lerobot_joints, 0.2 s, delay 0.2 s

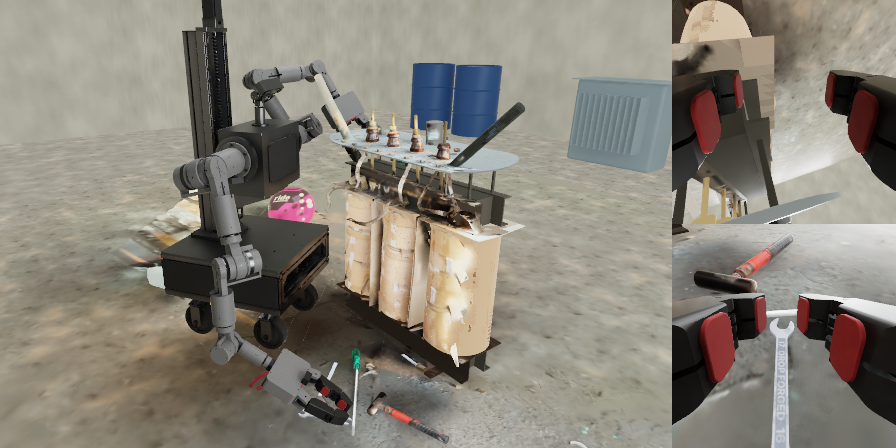R joints -73 77 -56 -18 137 -59 2, 505 -447 37, 87 9 -49, 11 -99 0, 47. L joints 63 -106 -42 -115 -16 -74 88, 298 464 706, 55 0 -84, 51 79 33, 106. Camera 945 -1737 1199, -32 88 -34, 94 34 0
{"right_j1.pos": -72.5, "right_j2.pos": 77.5, "right_j3.pos": -56.5, "right_j4.pos": -18.1, "right_j5.pos": 136.9, "right_j6.pos": -58.8, "right_j7.pos": 2.5, "right_grip.pos": 45, "left_j1.pos": 63.0, "left_j2.pos": -106.0, "left_j3.pos": -41.6, "left_j4.pos": -114.7, "left_j5.pos": -16.0, "left_j6.pos": -74.2, "left_j7.pos": 88.1, "left_grip.pos": 100}

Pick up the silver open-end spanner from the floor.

{"right_j1.pos": -72.5, "right_j2.pos": 77.5, "right_j3.pos": -56.5, "right_j4.pos": -18.1, "right_j5.pos": 136.8, "right_j6.pos": -58.8, "right_j7.pos": 2.5, "right_grip.pos": 51, "left_j1.pos": 63.0, "left_j2.pos": -106.0, "left_j3.pos": -41.6, "left_j4.pos": -114.7, "left_j5.pos": -16.0, "left_j6.pos": -74.2, "left_j7.pos": 88.1, "left_grip.pos": 100}
